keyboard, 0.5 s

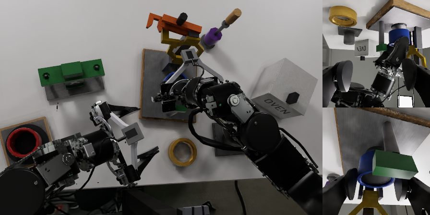R 200 636 174, -10 89 44, -98 -1 -20, 62. L 108 566 57, 80 47 38, -43 0 90, 80. Camera 707, 24 95 18, 97 -25 0

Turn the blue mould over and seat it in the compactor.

R> f1 x17 L> r1 w1
